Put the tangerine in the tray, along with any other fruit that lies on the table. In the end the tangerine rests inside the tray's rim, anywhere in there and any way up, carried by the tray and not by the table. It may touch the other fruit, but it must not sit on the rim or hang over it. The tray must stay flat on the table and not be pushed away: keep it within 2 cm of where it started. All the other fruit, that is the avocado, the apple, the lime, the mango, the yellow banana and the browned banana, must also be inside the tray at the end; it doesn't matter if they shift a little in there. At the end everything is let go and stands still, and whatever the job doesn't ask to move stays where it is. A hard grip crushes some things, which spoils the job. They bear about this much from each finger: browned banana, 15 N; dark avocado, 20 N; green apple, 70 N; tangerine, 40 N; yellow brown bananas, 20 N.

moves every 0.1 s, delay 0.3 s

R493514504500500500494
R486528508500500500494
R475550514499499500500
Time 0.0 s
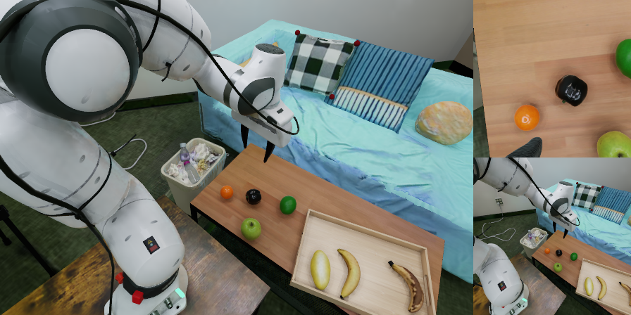C545 R520650396499600504573504431079e451530314

R466567520
R461578524498499499500
R460582525
R461581525497499499500
R463580525
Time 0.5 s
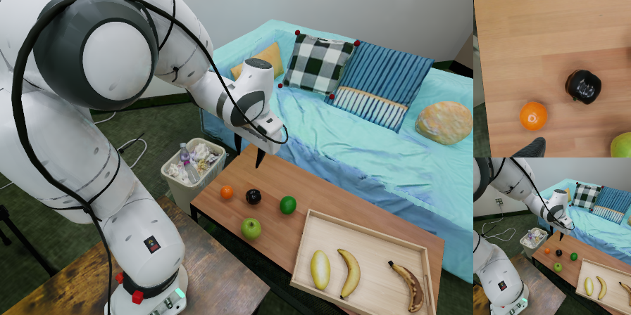C545 R513663399499600503574503433074e455531319

R469567522
R475555520
R488533516
R499516512
R505503509
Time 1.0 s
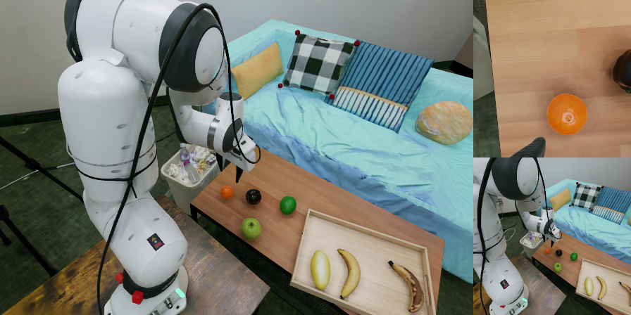C545 R498692406500600500575500434074e471536337

R506497507
R504496505
R503497504
R502497503
R501498502
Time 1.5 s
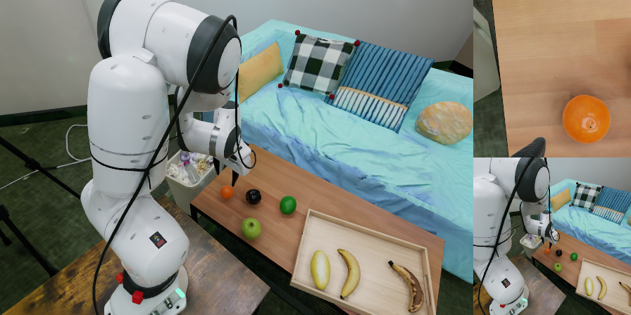C545 R495698408498600500575501434074e476540344

R501498501
hold
hold
hold
hold
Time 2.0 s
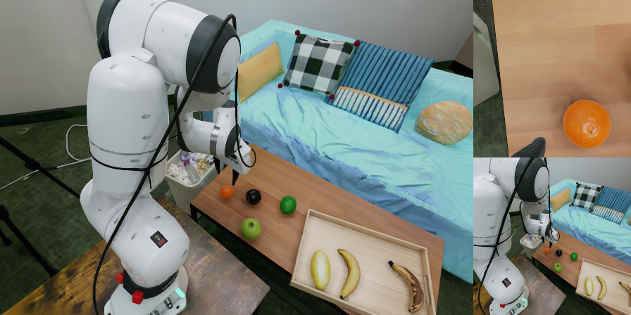C545 R496698409500600500575500433074e476541345

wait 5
R501512498
R502526498
R502542498
R498557499
R496564500
R496566502498500503500
R498557504
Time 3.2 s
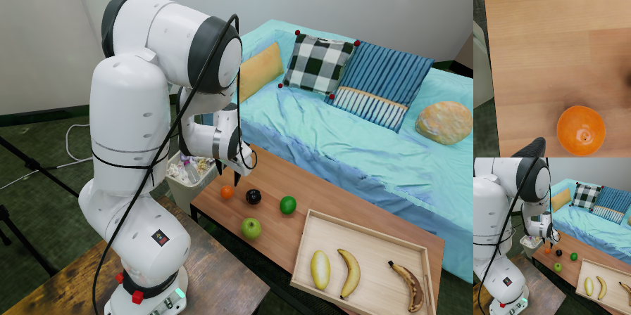C545 R498701409502600501575499434074e477543347

R500547505
R501534505
R501525503
R500517502
R499512500
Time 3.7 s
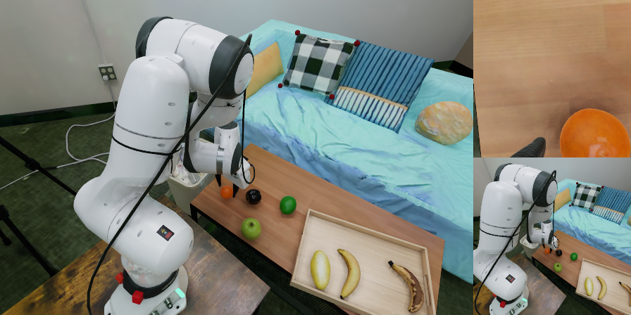C545 R497718408500600500575500434074e482553359

R498509498500500500495
R497508496500500500495
R497508496500500501493
R496509495499500501493
R496509495499500501493
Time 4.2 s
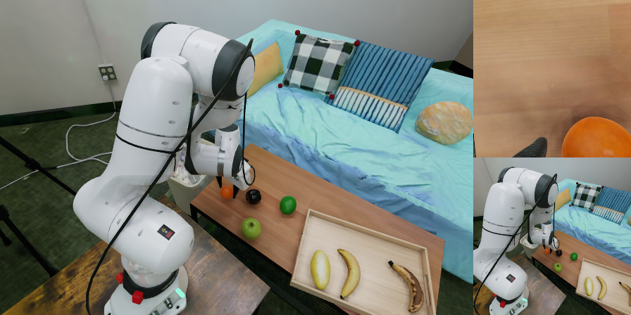C545 R497720409501600500575500434071e483555362

R496509495499500501493
R496509495499500501493
R497509495499500501493
R497509495499500501493
R497508496500500501493
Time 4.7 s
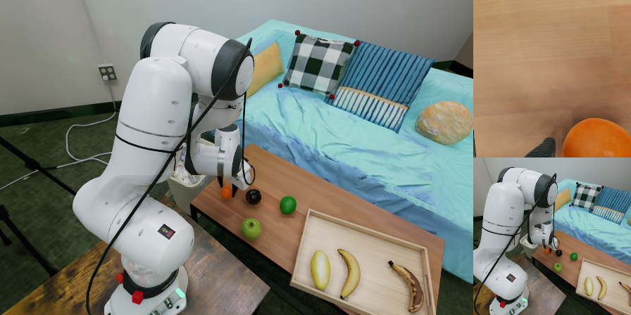C545 R497720409501600501575500434058e483555362

R498506497500500501493
R498505497500500501493
R498505497499500501493
R498504497499500501493
R498504497499500501495
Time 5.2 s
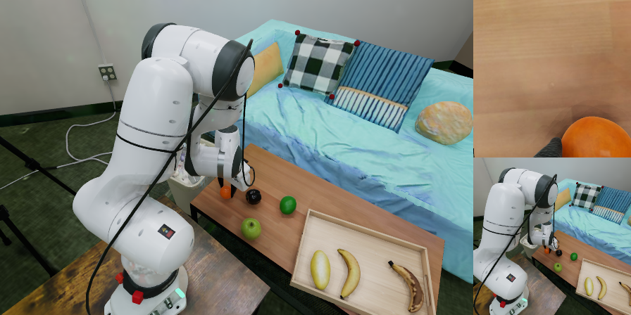C545 R497721409501600501575500434048e483556362

R498504497499500501495
R498493497499500501506
R498482497
R498463497
R498444497
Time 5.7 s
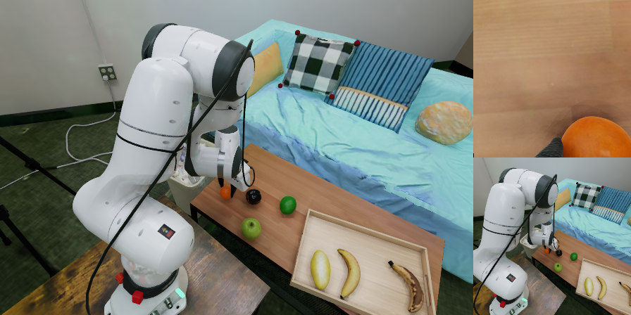C545 R497721409500600501575500434047e483555361

R500446497
R504452497
R505464494
R503475494
R503481495
R503482497
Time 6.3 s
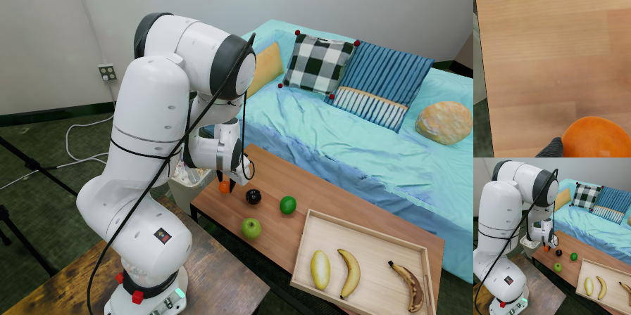C545 R496713409499600500574500433047e483550356

R504482499
R505483501
R504487501
R502493501
hold
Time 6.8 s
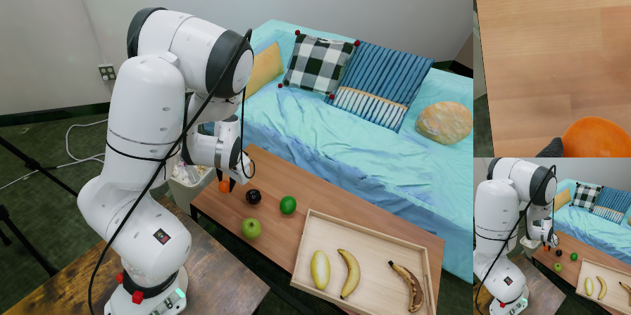C545 R496710408499600499575500433047e481548353

R499503501
R499504502
R500504502
R500504503
R500504503
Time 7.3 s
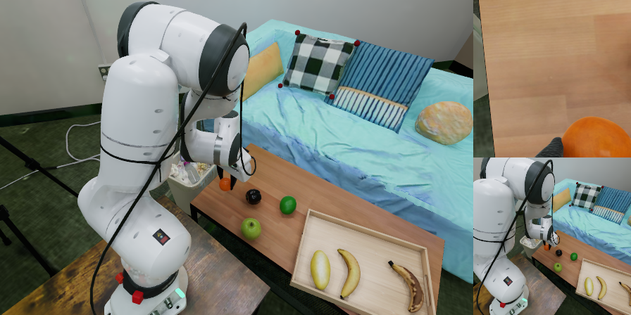C545 R496706407500600500575500434047e480545350

R500504503
R500504503
R500504503
R500504503
R500503503
R501502504
R501501504
R501501503
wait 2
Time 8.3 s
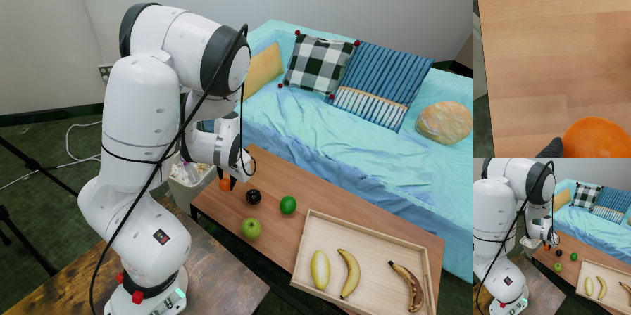C545 R496707408500600499575500434047e480546351

hold
hold
R506488497
R512477494
R537476483
R562476471
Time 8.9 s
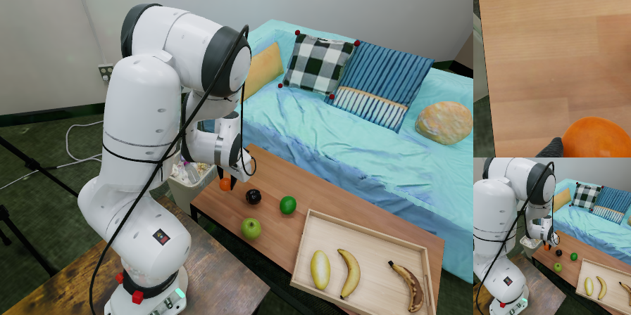C545 R497708408499600500575500434047e481546350

R581480459
R588485455
R587488455
R584491458
R582493461
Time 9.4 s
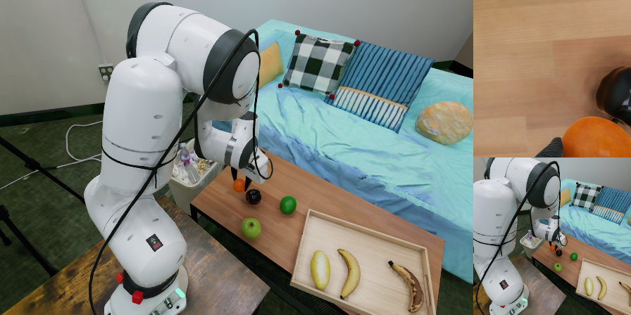C545 R514704403499600502575501434047e485544345

R581497463
R582501464
R583503464
R584505464
R585505464
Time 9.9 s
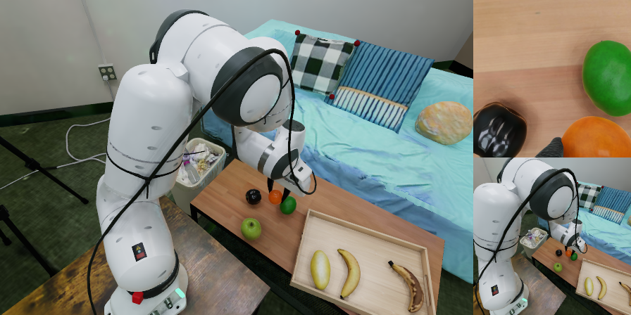C545 R547700387501600501575500434047e494546336

R585506465
R586508465
R586515466
R586522467
R569534476
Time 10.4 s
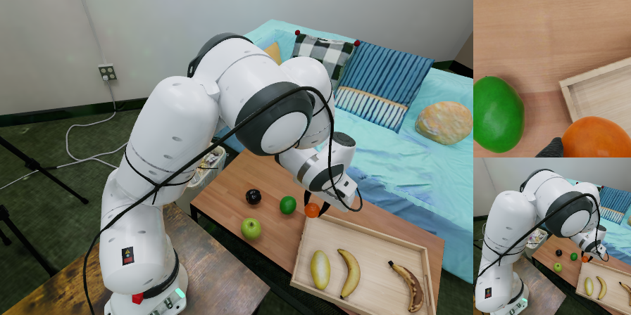C545 R578701372501600501575499434047e507553331

R552543483
R530541492
R515534497
R508521498
R506511498
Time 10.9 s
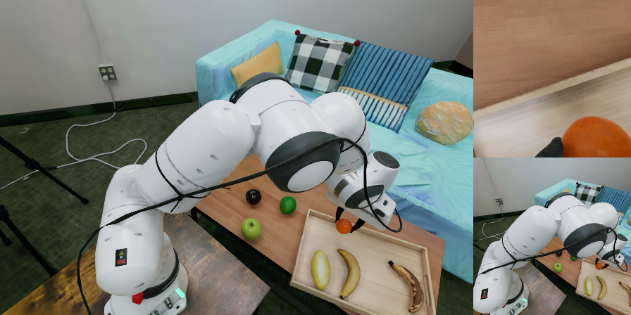C545 R604710362501600501575500434047e520568328

R503504497
R500501496
R500499495
R500499495
R500499495
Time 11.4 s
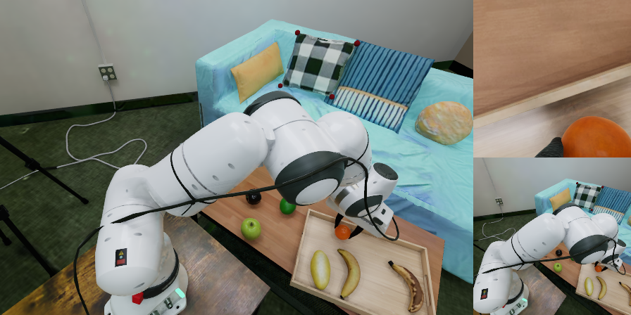C545 R606719362499600501575501434047e525576328

R500499495
R500499495
R500499495
R500499495
R500499496
R500499496
R500499497
R500499498
R499499498
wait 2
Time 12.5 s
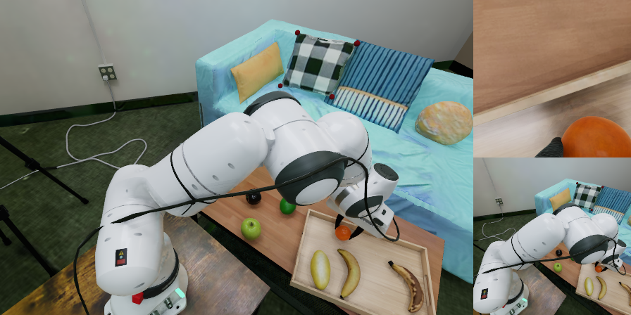C545 R606719361499600500575501434047e525576328

hold
hold
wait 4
R499499500500501500522
R499499500500501500522
R499499501500501500512
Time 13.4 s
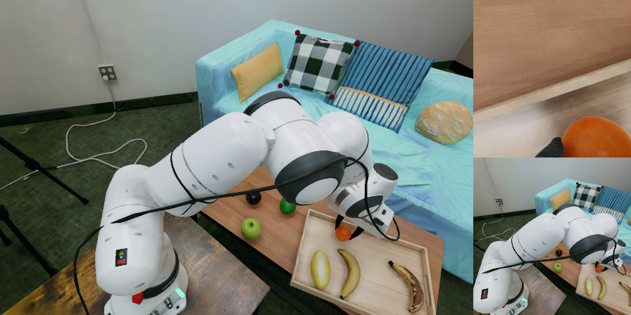C545 R606719361500600500575500434047e525576328

R500498502
R501498502
R501498502
R500485502
R500471502
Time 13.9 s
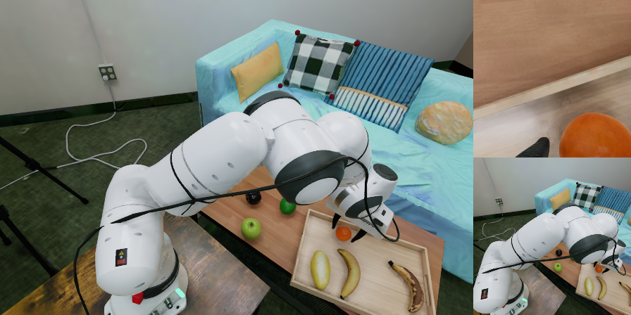C545 R606719361499600500575500434068e524576328

R495448503
R490430505500499501500
R467434517500496502511
R447445529500493503511
R429467539500489503505
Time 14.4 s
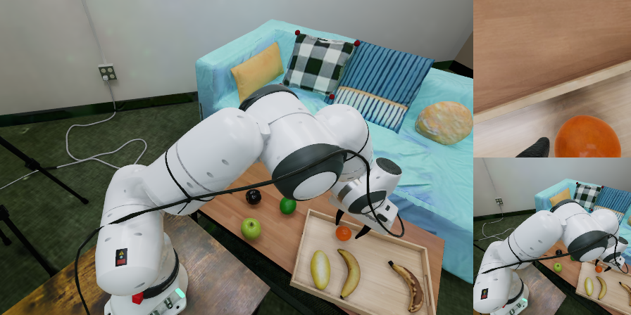C545 R607711361502600500575498434068e522571328

R420483543500487503500
R420494544500485502500
R425499544500484501500
R430501542500485500500
R435502541501487500500
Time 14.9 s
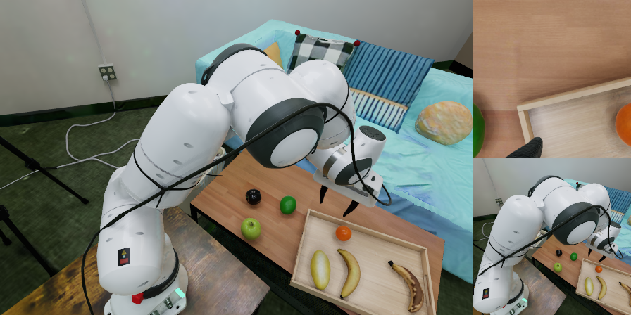C545 R589694374500600500582500443079e509555330

R449504534501492499500
R461507526501495499500
R480505515
R494502507
R503499503
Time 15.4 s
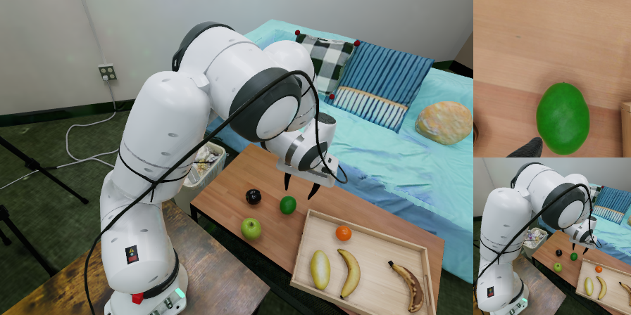C545 R562696390499600500591501457079e500549335

R507497502
R507497502
R507497502
R506497501
R505498501
R504499501
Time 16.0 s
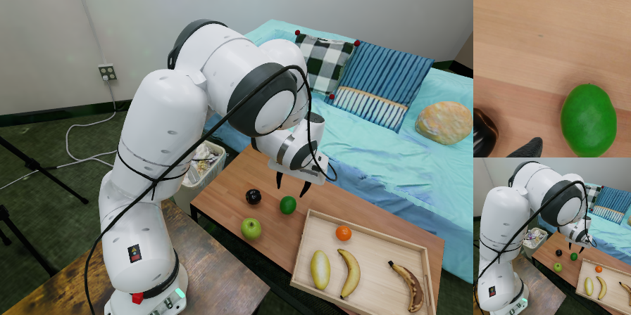C545 R557698393500600500591500459079e499549336

R503500502
R502501502
R500501502
R499502501
R499502501
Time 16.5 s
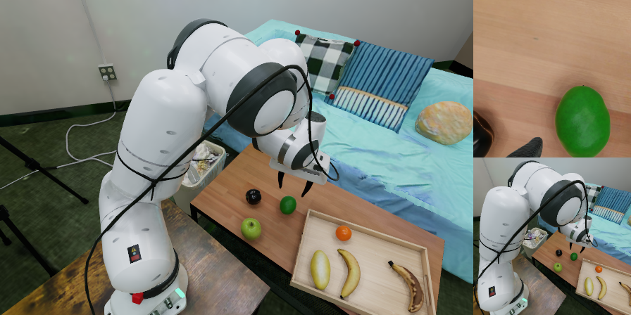C545 R559697393501600500591500459079e499549336

R499502501
R499502501
R499502501
R500502500
R500502500
R500502500
R500502500
R500502500
R500502501
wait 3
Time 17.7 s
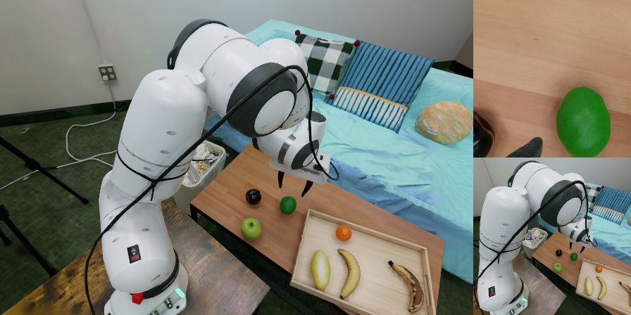C545 R558697393500600500591500459079e499549336

hold
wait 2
R502514499500499500500
R503528499500497500500
R505543499500496500500
R507554501501495499500
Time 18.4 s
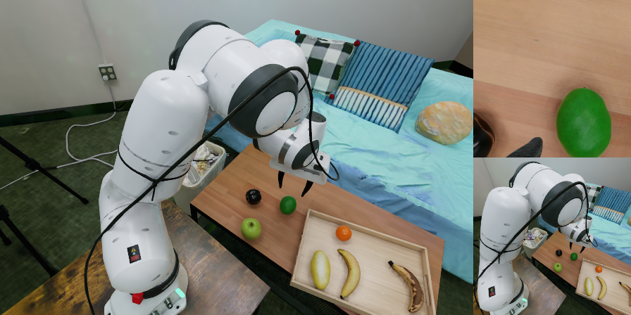C545 R559697393500600500591500459079e500550336

R507557502501496499500
R506556504
R506544505
R506533506
R506519505
